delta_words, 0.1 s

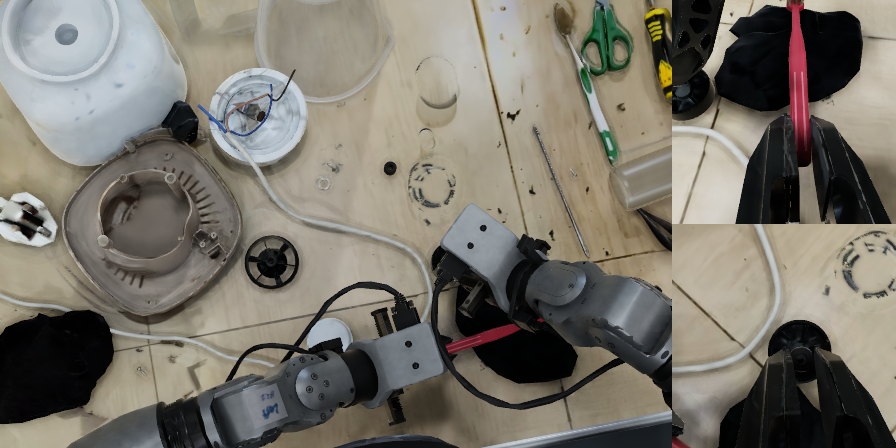R 124 925 151, -47 82 33, 59 2 81, 12. L 107 932 64, 80 54 25, 31 -1 -95, 10. Camera 964, 0 98 20, 100 0 0

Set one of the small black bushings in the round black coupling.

R left 3 down 9 away 3 tipright 1 close 5 L right 1 down 6 away 1 cw 1 close 10
